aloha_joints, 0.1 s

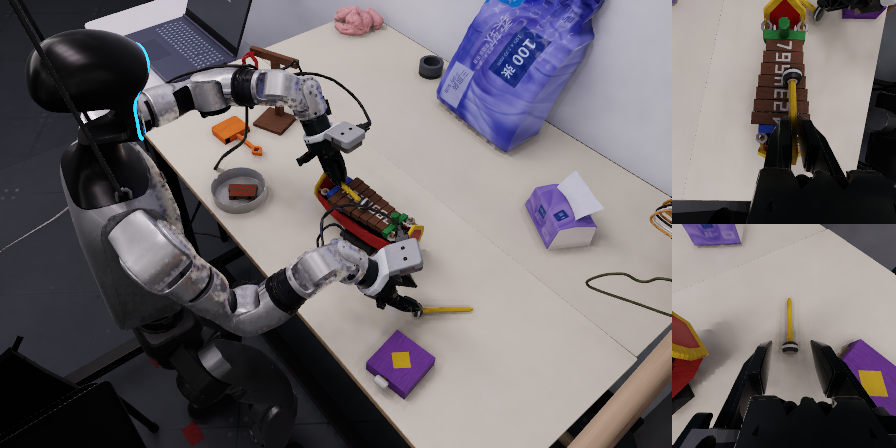R joints -31 -10 -22 -13 34 78 -40, 371 -248 58, 69 -32 -65, -41 -91 1, 44. L joints -88 29 -57 25 -35 64 -53, 362 -4 130, 16 -47 -87, -94 -34 2, 8. Camera -8 -657 851, 32 58 -75, 88 -48 0
[-1.528, 0.503, -0.997, 0.443, -0.613, 1.122, -0.926, 0.10, -0.549, -0.167, -0.388, -0.229, 0.601, 1.358, -0.696, 0.53]

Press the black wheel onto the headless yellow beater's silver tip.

[-1.558, 0.502, -1.007, 0.461, -0.614, 1.130, -0.951, 0.00, -0.549, -0.167, -0.388, -0.228, 0.601, 1.358, -0.696, 0.54]
